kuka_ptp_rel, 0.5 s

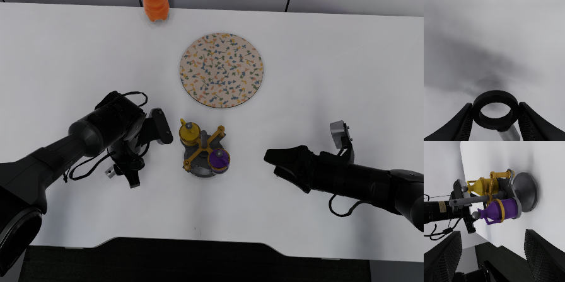R joints -4 101 -36 88 61 -56, 302 -141 149, 30 86 -42, -14 -39 -91, 60. L joints -28 118 -76 10 60 33, 326 168 46, -8 18 -98, -92 -40 0, 45. Camera 104 -28 872, 31 1 -95, 4 -100 0

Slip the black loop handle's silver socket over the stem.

R: GRIP(60.5)
L: PTP_REL {A1 -0.03, A2 -0.19, A3 -0.15, A4 0.21, A5 -0.38, A6 -0.33}
L: GRIP(0.0)
